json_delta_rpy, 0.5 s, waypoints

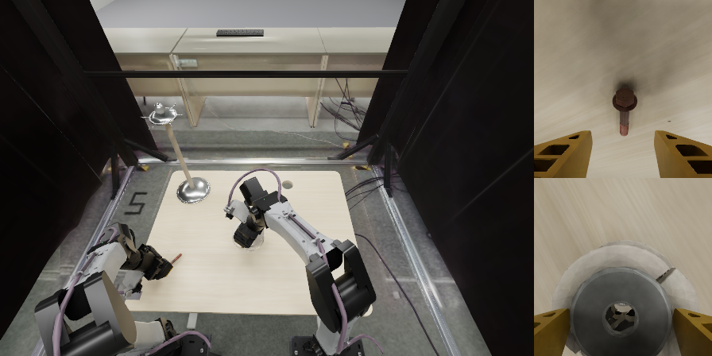R 321 20 127, 18 36 -92, 89 -45 -1, 70. L 232 305 48, 26 -21 -94, 57 82 -3, 42. Camera -43 -57 830, 64 2 -76, 2 -100 -1

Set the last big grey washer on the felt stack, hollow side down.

{"right": {"position": {"x": 1.4, "y": -1.6, "z": -6.4}, "rotation": {"roll": -0.1, "pitch": 0.1, "yaw": -1.2}, "grip": 0.30}, "left": {"position": {"x": -7.6, "y": 6.1, "z": -20.5}, "rotation": {"roll": 0.2, "pitch": -0.4, "yaw": -1.4}}}
